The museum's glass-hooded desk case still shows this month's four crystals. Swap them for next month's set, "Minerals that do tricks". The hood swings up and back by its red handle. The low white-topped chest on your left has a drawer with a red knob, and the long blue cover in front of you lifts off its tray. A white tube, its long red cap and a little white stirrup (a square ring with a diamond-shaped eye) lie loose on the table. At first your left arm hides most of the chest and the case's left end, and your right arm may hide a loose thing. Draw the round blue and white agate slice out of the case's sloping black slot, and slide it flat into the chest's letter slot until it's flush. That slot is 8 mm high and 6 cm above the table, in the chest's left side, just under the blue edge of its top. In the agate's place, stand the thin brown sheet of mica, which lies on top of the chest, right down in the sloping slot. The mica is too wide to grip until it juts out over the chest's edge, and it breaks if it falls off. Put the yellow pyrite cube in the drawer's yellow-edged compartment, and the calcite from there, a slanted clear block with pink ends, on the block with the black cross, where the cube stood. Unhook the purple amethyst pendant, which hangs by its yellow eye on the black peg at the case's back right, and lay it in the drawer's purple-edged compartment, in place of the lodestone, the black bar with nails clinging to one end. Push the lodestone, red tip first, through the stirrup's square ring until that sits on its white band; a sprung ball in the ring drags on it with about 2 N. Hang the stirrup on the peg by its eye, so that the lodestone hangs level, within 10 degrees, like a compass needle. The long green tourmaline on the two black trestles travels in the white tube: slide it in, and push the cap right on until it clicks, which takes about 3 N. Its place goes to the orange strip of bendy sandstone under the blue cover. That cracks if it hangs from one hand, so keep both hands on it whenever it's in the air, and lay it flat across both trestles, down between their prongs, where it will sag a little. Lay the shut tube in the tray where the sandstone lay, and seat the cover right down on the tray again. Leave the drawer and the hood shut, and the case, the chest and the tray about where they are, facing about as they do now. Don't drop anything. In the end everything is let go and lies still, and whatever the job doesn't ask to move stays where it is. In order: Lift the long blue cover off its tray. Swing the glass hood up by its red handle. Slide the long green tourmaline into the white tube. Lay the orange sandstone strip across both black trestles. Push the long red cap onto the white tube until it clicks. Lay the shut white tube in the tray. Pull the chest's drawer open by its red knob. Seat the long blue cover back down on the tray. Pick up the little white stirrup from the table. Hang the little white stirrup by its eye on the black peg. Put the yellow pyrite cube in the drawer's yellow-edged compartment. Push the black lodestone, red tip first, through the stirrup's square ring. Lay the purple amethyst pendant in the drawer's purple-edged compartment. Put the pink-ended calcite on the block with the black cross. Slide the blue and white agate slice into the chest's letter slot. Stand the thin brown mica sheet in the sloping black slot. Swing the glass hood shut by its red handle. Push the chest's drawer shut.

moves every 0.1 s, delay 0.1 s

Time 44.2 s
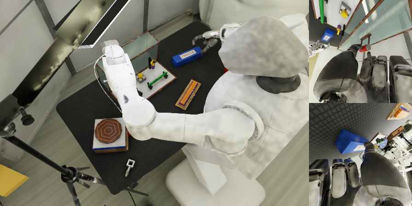C559 R571745502448580471546497411074e661667452 L450700448498591542438466570031e488659331

L497500505500499499500
L497500504
L497500503
L498500503
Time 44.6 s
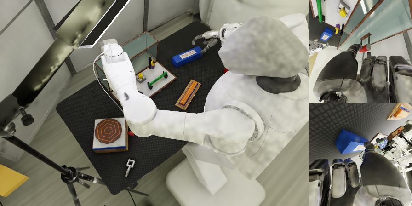C559 R571745502448580471546497411074e661667452 L449700449498591542437467570031e489659334

L498499503
L498499503
L498500503
L497500503499500500500
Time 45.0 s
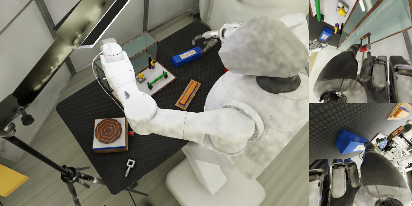C559 R571745502448580471546497411074e661667452 L448700450498591542437467570031e489659336

L497500503
L498500503
L498500503
L498500503
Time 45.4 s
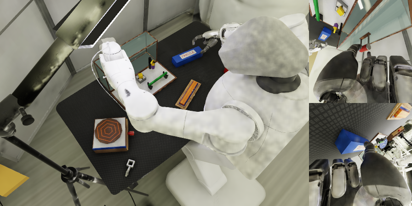C559 R571745502448580471546497411074e661667452 L447700452498591541436467570031e490658338

L498499503
L499499502500499500500
hold
hold
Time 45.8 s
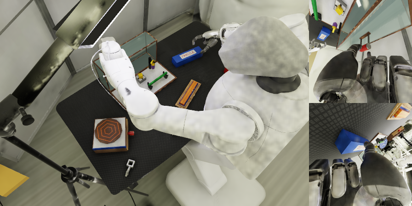C559 R571745502448580471546497411074e661667452 L446700452498591541436467570031e490658339

hold
hold
L500488498
L500477496
L512469499
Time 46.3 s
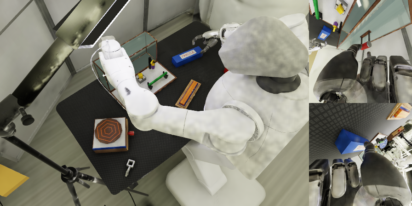C559 R571745502448580471546497411074e661667452 L446697452498591541436467570031e490657338

L527466504
L532464505
L533464505
L534464506
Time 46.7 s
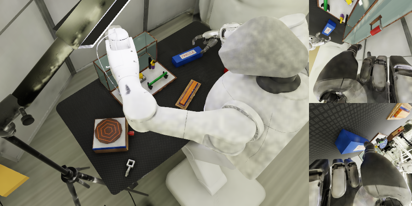C559 R571745502448580471546497411074e661667452 L458682454498591541436467570031e488652335

L534464506
L519479503
L504495501
hold
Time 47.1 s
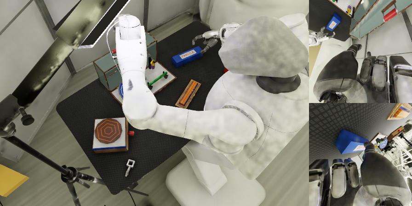C559 R571745502448580471546497411074e661667452 L468671455498591541436467569031e488649335

hold
L505517500499501498500e500504500
L519561498496503493500e499515497
L536609489493504488500e500527493
L550637473491503483500e500534489
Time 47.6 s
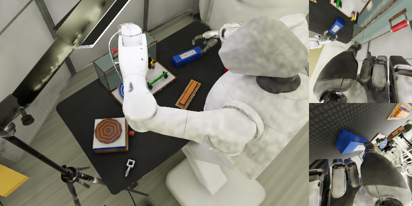C559 R571745502448580471546497411074e661667452 L475690455506592538436475573031e488653334

L556637457491501481500e502534487
L551611453492499483500e502528487
L535569465494499489500e502518491
L513525486497499496500e501507497
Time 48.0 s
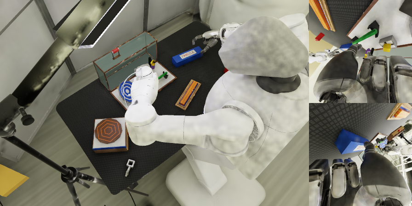C559 R571745502448580471546497411074e661667452 L497740438530592526434500575031e489665329

L501504497
hold
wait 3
R500487500
R500475500
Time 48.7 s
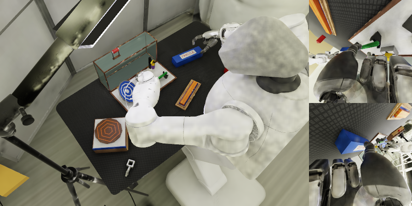C559 R570743502448580470546497411074e662666452 L498744436531592525433503574031e489667329

R500483501
R500496500
hold
hold
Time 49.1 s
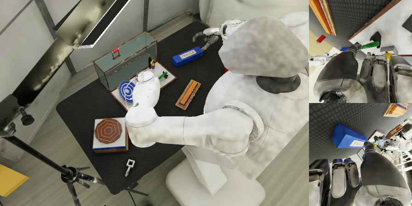C559 R570739502448580470546497411074e664664452 L498744436531592525433503574031e489667328

R495503489501497499500e499500500
R481510458501488498500e497502501
R468514423502479498500e495504501
R465513400503474499500e494505501
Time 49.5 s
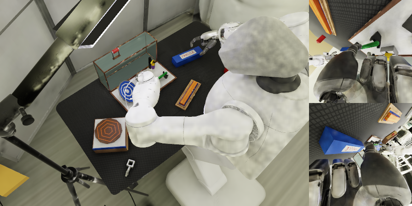C559 R563743483456582464561498421074e663665452 L498744436531592525433503574031e489667328

R471507396503474501500e494505501
R481500410502478502500e494504501
R491498442501486502500e496502501
R497499478501495501500e498501500
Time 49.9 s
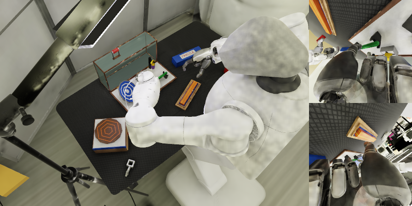C559 R554744449467583455582501443074e661666452 L498744436531592525433503574031e489667328

R499500497
hold
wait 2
L500501501
L500503501
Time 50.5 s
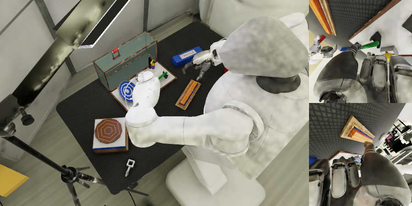C559 R554744445468583454583502445074e660666452 L498744436531592525433503574031e489667329

L501504500
L501504500
L500504500
L500504500
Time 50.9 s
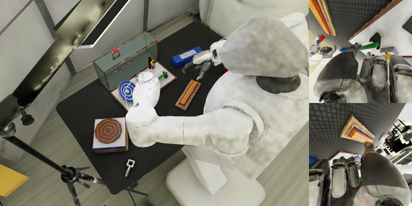C559 R554744445468583454583502445074e660667452 L498745436531592525433503574031e489668329

L500504500
L500504500
L500504500
L501504500
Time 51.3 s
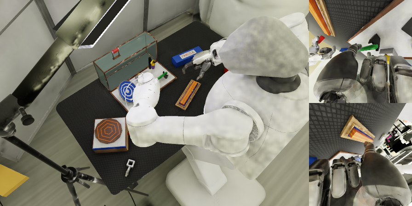C559 R554744445468583454583502445074e660667452 L498747436531592525433503574031e490668329

L501504500
L500504500
L500503501
hold
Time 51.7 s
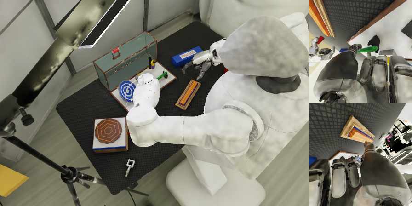C559 R554744445468583454583502445074e660667452 L498748436531592525433503574031e490669330

hold
hold
hold
L500501500500500501469
L500500500500500501469
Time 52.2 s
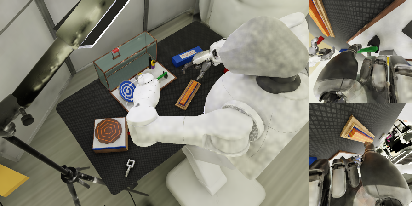C559 R554744445468583454583502445074e660667452 L498748436531592525433502574023e490669330

L500500500500500500488
L500500500500500500488
L500500500500500500488
L500492500
L500483500
L499473500
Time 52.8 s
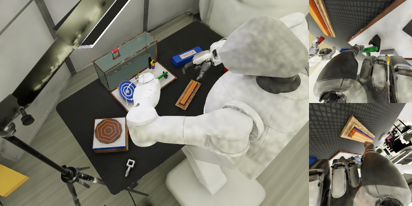C559 R554744445468583454583502445074e660667452 L499746436531592525433502574014e490668329

L499467500
L498480500
L499495500
hold
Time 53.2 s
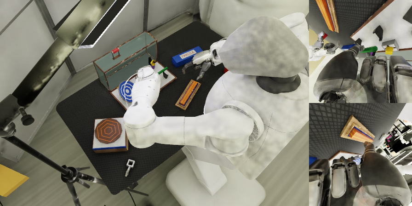C559 R554744445468583454583502445074e660667452 L498737436531592525433502574014e488664327

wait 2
L499499499500501501490e499498499
L499500494501504503490e498493497
L498500487501509505490e497487494
L495500480500512507490e496481492
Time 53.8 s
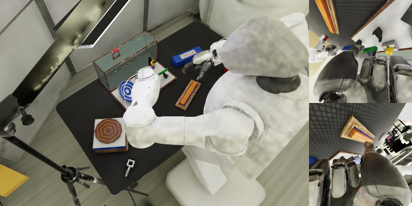C559 R554744445468583454583502445074e660667452 L498737434529593524437500578014e488661326

L494501474499514508490e496477489
L494502465498516508490e496474486
L493503458498517508490e497473483
L493505451497518506490e499474481
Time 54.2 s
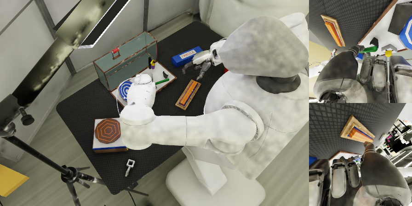C559 R554744445468583454583502445074e660667452 L496739418522596515460496591014e486651320

L494505447495517504490e500475480
L496505445494515503490e502477479
L499504447495514501490e503481479
L501503450495512499490e503484481
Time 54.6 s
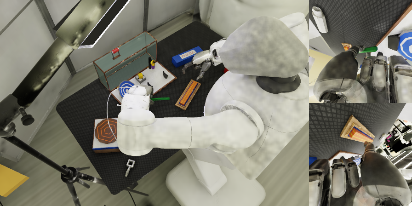C559 R554744445468583454583502445074e660667452 L495741397521598503481501598014e486642312

L503501459496510499490e503488484
L503500470498507499490e503492487
L502500482499504499490e502496493
L501500494e501498498
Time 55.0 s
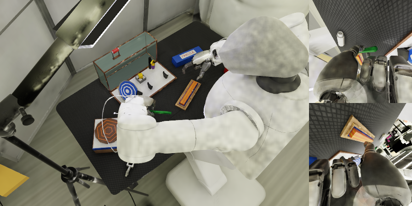C559 R554744445468583454583502445074e660667452 L496742381522597495494507600014e487637306

hold
hold
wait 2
L497502495500498499490e500500496
L491507481501494498490e502502486
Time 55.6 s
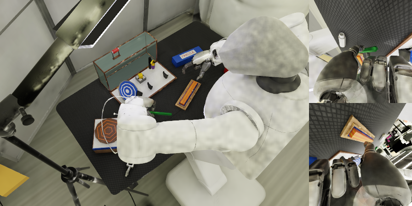C559 R554744445468583454583502445074e660667452 L496742380523597494494507600014e488637304

L485513464502488496490e504504472
L486517452503484494490e507507464
L492520447504482493490e510510460
L500521449504481492490e513513460
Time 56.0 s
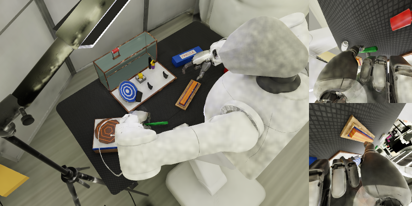C559 R554744445468583454583502445074e660667452 L491748363530595503476505597014e490639294

L507519456504483492490e513514465
L510516467504487493490e512513473
L508510481503492496490e508509484
L504503493501497499490e503503494
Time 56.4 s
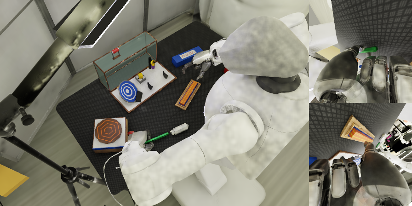C559 R554744445468583454583502445074e660667452 L494756346537591515456503590014e495644281

hold
hold
hold
hold
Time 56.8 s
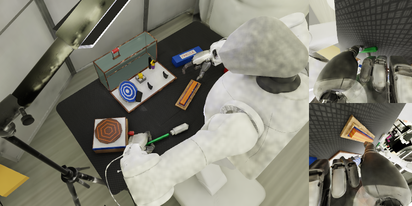C559 R554744445468583454583502445074e660667452 L495756345538591516454503589014e495645280

L502502501497500499490
L505503503495499498490
L507502504497499498490
L507500503
L506500502
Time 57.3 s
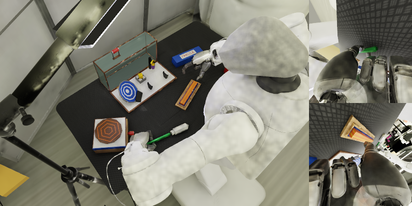C559 R554744445468583454583502445074e660667452 L497757347540591513454508588014e495645281

L504500502
L504500502
L504500503
L504500502
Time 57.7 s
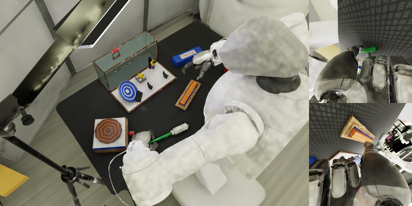C559 R554744445468583454583502445074e660667452 L499757347540591513454508588014e495645281

L504500501
L504500502
L503500502
L503500502
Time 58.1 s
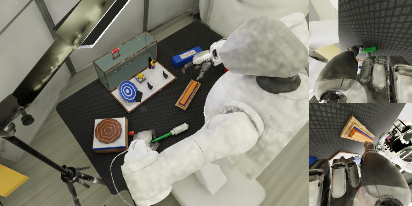C559 R554744445468583454583502445074e660667452 L501757348540591513454508588014e494645281

L503500502
L503500501
L503500501
L503500502
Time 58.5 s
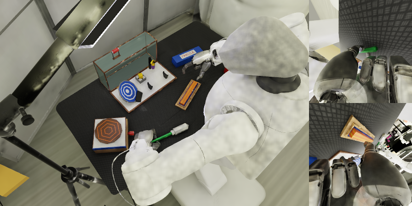C559 R554744445468583454583502445074e660667452 L502757349540591513454508588014e494645282

L504500502
L504500502
L502500501
hold
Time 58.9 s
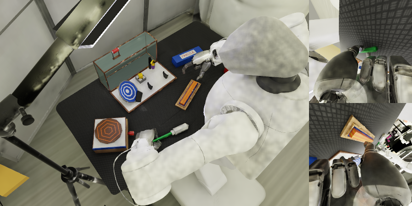C559 R554744445468583454583502445074e660667452 L503757350540591513454508588014e494645282

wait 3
L504500502
L507500504
L508500504
L509500504
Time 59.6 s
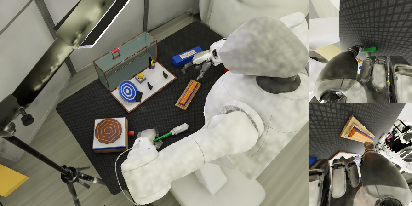C559 R554744445468583454583502445074e660667452 L505757351540591513454508588014e494645283

L509500504
L508500504
L508500504
L508500503
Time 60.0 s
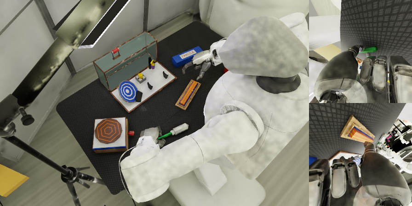C559 R554744445468583454583502445074e660667452 L509757353540591513454508588014e493645284

L507500503
L506500503
L506500502
L505500502
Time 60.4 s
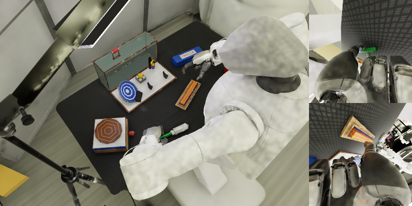C559 R554744445468583454583502445074e660667452 L512757354540591513454508588014e493645285

L504500502
L504500502
L504500502
L504500502
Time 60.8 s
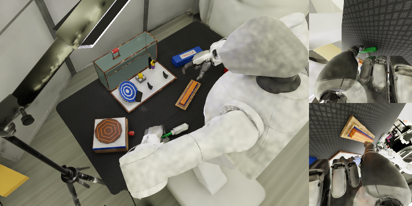C559 R554744445468583454583502445074e660667452 L514757355540591513454508588014e492645286

L504500502
L503500501
L503500501
L503500502
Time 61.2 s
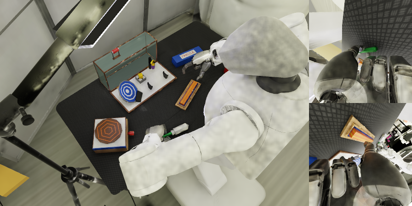C559 R554744445468583454583502445074e660667452 L515757355540591513454508588014e492645287

L503500502
L504500501
L504500501
L503501502
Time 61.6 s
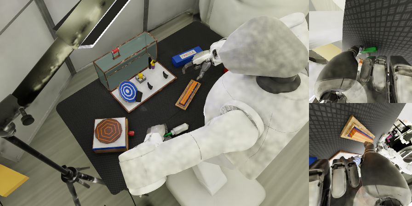C559 R554744445468583454583502445074e660667452 L516757356540591513454508588014e491645287

L503501502
L502500500
hold
hold
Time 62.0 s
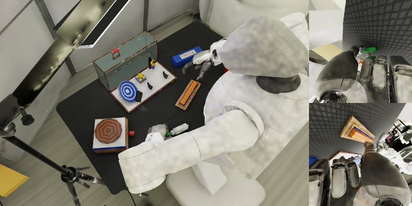C559 R554744445468583454583502445074e660667452 L517757356540591513454508588014e491645288

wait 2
L500500500500500500528
L500500500500500500528
L500500500500500500521
hold
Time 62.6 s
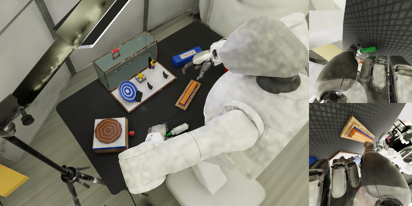C559 R554744445468583454583502445074e660667452 L517757356539591513454508588037e491645288

hold
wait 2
L500489500
L500477500
L498468502
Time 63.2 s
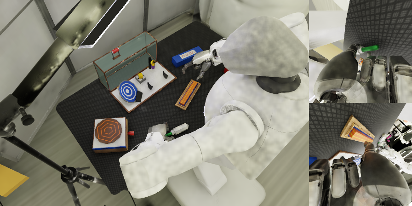C559 R554744445468583454583502445074e660667452 L518754356540591512454509588038e493643286

L498463503
L497478503
L497495500e498489509
Le498496505
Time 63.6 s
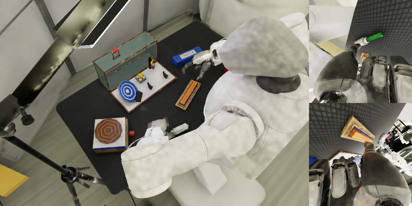C559 R554744445468583454583502445074e660667452 L517743357540591513454508588038e495633285

hold
L499500501e499500502
L496501505500499502500e498499506
L493502510501498503500e495499511
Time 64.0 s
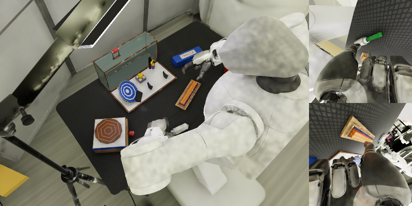C559 R554744445468583454583502445074e660667452 L517743357539591513454507588038e494632287

L491502515501497503500e493500517
L492503519501496503500e492501522
L495505525503495503500e490505526
L499506530504495501500e490509529
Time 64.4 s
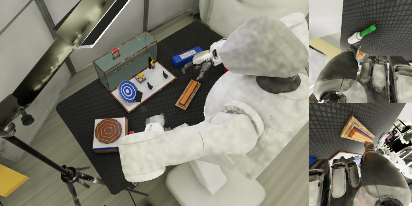C559 R554744445468583454583502445074e660667452 L513745366533593518448502585038e491634296

L506507534504495499500e490513532
L514507538504494498500e491518533
L521508540505493495500e492524532
L526508539506492493500e494528531
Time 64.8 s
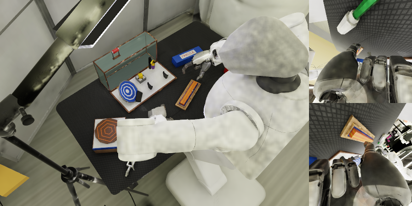C559 R554744445468583454583502445075e660667452 L517747381533591527441498581038e487640307

L531508537505491491500e497531528
L534507534504491490500e499532525
L533505529504490489500e502531521
L530504524503491489500e503529517
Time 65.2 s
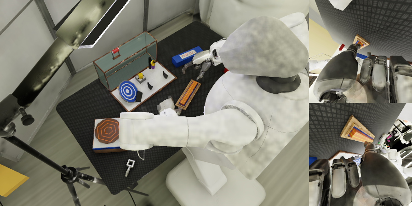C559 R554744445468583454583502445075e660667452 L529749397540583539430500571038e486652318

L526503519502492491500e504525512
L519502514501494493500e504520508
L511502508500496495500e502511505
L505501503e501504503
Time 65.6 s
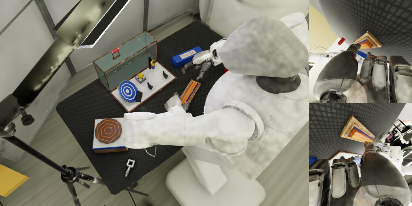C559 R554744445468583454583502445075e660667452 L539750404545577545423507564038e487661323

L502500501
hold
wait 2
R506506494500499498500e502501499
R516518485502497493500e505504498
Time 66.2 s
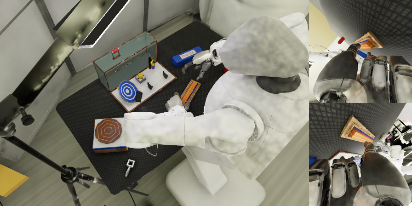C559 R554744445468583454584502445075e661667452 L539750405545577546423508563038e487662324

R518521484503497492500e505505497
R509510492501499496500e503502499
R502502499
hold
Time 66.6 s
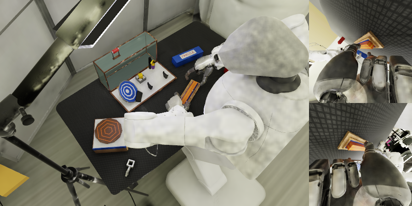C559 R559750440476586456585497447075e662668451 L539750405545576546423508563038e487662324

hold
hold
R501501500500500500464 L500501500
R501503500500500500464 L500503501
R500503500500500500489 L500503501
